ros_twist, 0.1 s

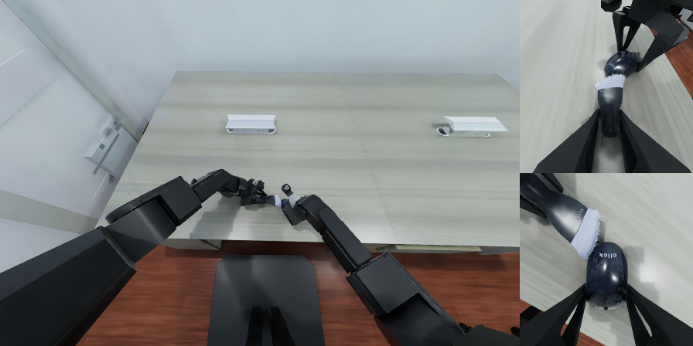R 422 -104 21, 20 14 -97, 56 -83 -1, 54. L 479 12 26, -8 -80 -59, -100 10 0, 29. Base. Camera 219 27 679, 51 0 -86, 0 -100 0

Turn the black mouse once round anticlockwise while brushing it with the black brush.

right_twist: {linear: {x: 0.063, y: 0.000, z: 0.009}, angular: {x: 0.02, y: -0.03, z: 1.12}}
right_gripper: {position: 0.040}
left_twist: {linear: {x: -0.021, y: 0.032, z: -0.013}, angular: {x: -0.02, y: 0.04, z: 0.12}}
left_gripper: {position: 0.000}
cmd_vel: {linear: {x: 0.000, y: 0.000}, angular: {z: 0.00}}
